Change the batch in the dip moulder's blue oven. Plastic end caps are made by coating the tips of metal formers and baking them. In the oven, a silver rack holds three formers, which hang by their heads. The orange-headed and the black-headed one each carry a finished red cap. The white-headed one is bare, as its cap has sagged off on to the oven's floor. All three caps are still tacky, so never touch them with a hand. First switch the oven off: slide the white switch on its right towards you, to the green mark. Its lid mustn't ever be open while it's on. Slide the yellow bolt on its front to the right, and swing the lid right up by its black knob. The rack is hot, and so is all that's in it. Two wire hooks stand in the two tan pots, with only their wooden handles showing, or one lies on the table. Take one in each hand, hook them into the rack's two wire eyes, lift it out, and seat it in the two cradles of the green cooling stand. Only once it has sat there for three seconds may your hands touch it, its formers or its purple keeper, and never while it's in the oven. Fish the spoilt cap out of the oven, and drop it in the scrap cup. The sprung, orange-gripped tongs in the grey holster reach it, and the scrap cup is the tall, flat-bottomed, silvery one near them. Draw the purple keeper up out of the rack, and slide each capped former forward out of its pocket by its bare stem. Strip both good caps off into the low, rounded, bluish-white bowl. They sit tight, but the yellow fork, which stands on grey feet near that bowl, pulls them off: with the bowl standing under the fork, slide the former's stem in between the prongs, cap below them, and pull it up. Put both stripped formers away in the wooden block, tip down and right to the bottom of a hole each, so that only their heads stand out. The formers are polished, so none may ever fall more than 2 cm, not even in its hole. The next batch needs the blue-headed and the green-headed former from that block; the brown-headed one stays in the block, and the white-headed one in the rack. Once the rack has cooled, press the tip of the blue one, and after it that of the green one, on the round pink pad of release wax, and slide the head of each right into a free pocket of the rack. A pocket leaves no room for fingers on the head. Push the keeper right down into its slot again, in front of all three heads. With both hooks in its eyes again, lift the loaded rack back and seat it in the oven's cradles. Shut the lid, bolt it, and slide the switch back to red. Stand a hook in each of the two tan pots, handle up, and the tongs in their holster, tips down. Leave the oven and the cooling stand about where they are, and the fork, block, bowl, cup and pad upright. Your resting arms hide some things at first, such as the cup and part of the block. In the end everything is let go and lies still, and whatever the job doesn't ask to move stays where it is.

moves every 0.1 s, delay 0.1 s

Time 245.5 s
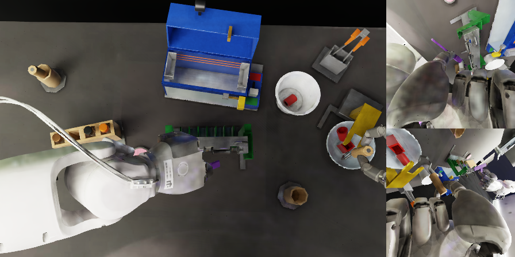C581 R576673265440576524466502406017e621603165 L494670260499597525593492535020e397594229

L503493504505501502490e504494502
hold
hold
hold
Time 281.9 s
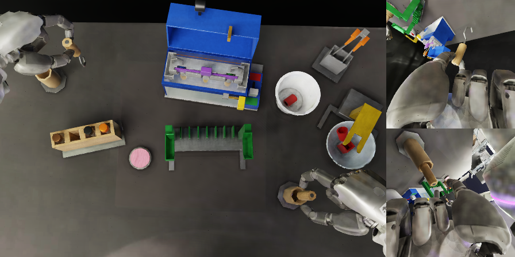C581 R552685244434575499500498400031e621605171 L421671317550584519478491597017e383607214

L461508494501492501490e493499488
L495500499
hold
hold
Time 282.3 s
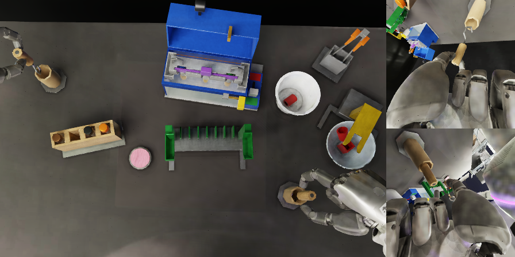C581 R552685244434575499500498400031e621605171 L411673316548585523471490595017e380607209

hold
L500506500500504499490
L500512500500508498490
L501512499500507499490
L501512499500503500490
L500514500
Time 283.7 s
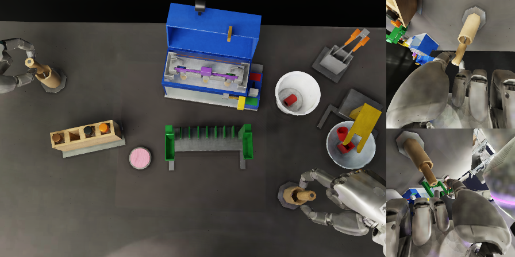C581 R552685244434575499500498400031e621605171 L411688316551584519479491597017e385613215

L500507499
L500506499
L500505500
L500503500
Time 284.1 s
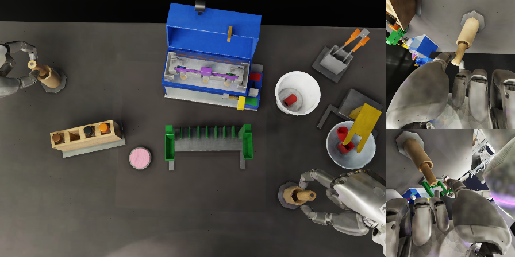C581 R552685244434575499500498400031e621605171 L411690316551584519479491597017e386614216

L501502500
L501501500500500500519
L500500500500500500519
L500500500500500500514
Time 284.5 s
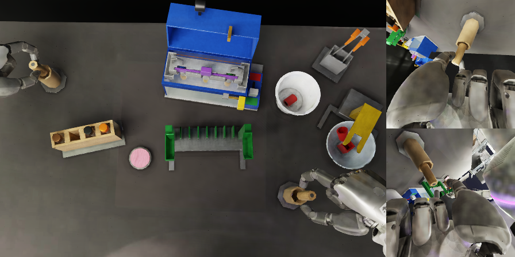C581 R552685244434575499500498400031e621605171 L411691316551584519479491597029e386614216

hold
hold
hold
hold
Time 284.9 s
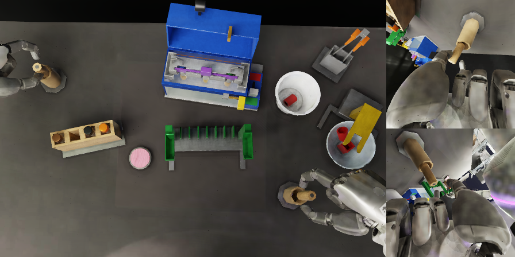C581 R552685244434575499500498400031e621605171 L411691316551584519479491597031e386614216

L500494500
L500488500
L499489500
L499489500
L499487500
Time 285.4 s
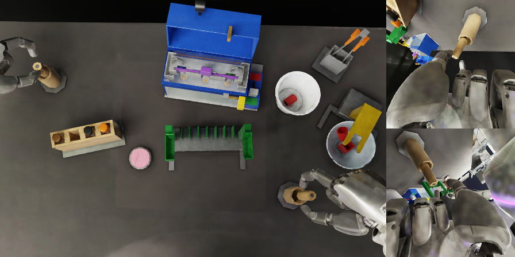C581 R552685244434575499500498400031e621605171 L411686316551584519479491597031e384612215

L499492500
hold
hold
hold
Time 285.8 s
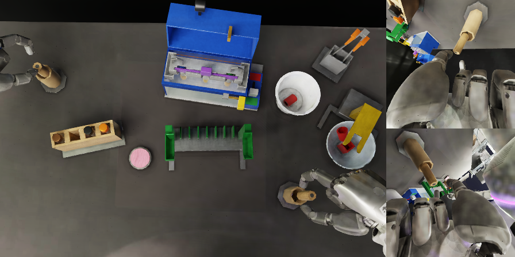C581 R552685244434575499500498400031e621605171 L411684316551584519479491597031e385611215

hold
L506499503502503502500e502500504
L525494513507510507500e510498514
L549486525513519514500e519495526
L567477531518527519500e528490534
L578470531522532522500e535485537
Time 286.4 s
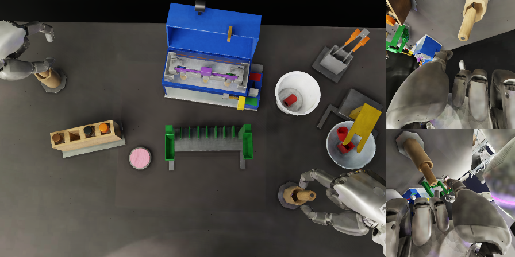C581 R552685244434575499500498400031e621605171 L429678325539589523509472595031e392608223

L583465527525535524500e540480536
L580463520525535524500e541477531
L570466513522531522500e538477524
L553473507517524517500e531481516
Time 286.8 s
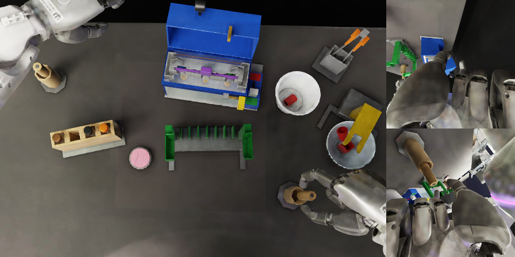C581 R552685244434575499500498400031e621605171 L463663334521589541566456562031e406600236

L531484503510514510500e519488509
L512494501504505504500e507496503
L502499500
hold
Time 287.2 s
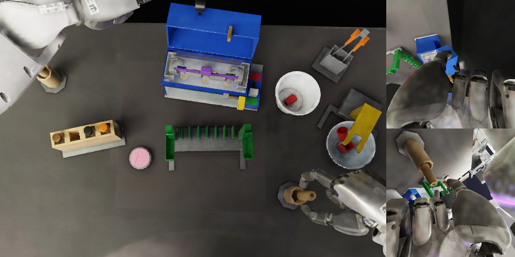C581 R552685244434575499500498400032e621605171 L470659335518587546576458549031e414596240

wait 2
L509500501503505503500e507499503
L531500502511516512500e525496510
L555499499519528520500e543493514
L566496495521535523500e552492513
